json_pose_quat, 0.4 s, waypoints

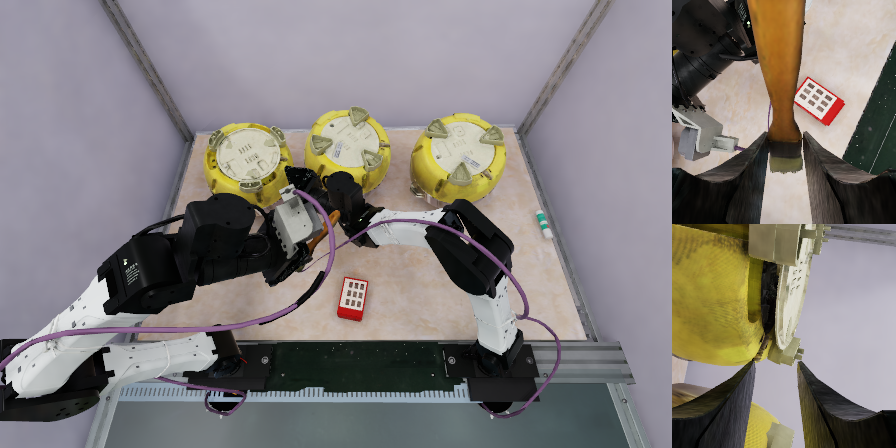R 400 161 208, 46 88 -8, -3 11 99, 30. L 136 93 333, 44 -72 -53, -89 -44 -14, 24. Camera -109 19 852, 50 3 -87, 1 -100 -4
{"right": {"position": [0.400, 0.161, 0.208], "rotation": [0.188, 0.148, 0.720, 0.652], "gripper": 0.030}, "left": {"position": [0.136, 0.093, 0.333], "rotation": [0.202, 0.725, -0.491, 0.438], "gripper": 0.024}}

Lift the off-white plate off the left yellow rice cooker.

{"right": {"position": [0.426, 0.211, 0.211], "rotation": [0.183, 0.152, 0.720, 0.652]}, "left": {"gripper": 0.000}}
